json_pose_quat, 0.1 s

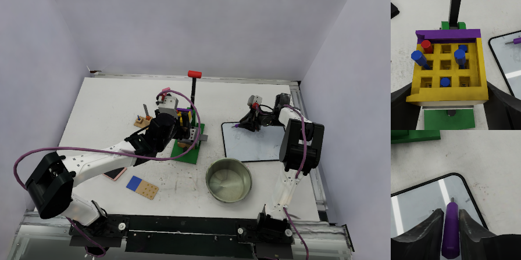R 445 -244 70, 28 88 -38, 95 -30 2, 16. L 351 20 190, 88 -30 -37, -25 -95 18, 67. Camera -152 -48 935, 54 1 -84, 3 -100 1
{"right": {"position": [0.445, -0.244, 0.070], "rotation": [0.323, -0.668, -0.496, -0.452], "gripper": 0.016}, "left": {"position": [0.351, 0.020, 0.190], "rotation": [0.146, 0.826, -0.055, 0.542], "gripper": 0.067}}

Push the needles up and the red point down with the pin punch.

{"right": {"position": [0.440, -0.250, 0.046], "rotation": [0.343, -0.666, -0.485, -0.450], "gripper": 0.000}, "left": {"position": [0.365, 0.008, 0.164], "rotation": [0.068, 0.800, -0.063, 0.593], "gripper": 0.026}}
